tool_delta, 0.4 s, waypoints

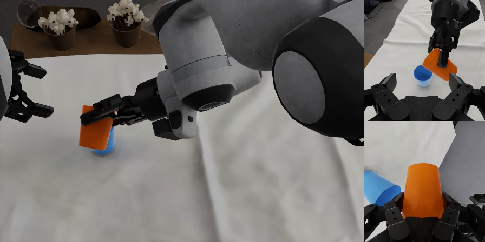R -163 807 630, -89 46 -4, -39 -80 -46, 59. L -251 733 639, 71 66 25, 28 6 -96, 85. Camera 946, 0 79 62, 100 0 0

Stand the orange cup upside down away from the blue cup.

R499501513500499508460 L498494514501506499500
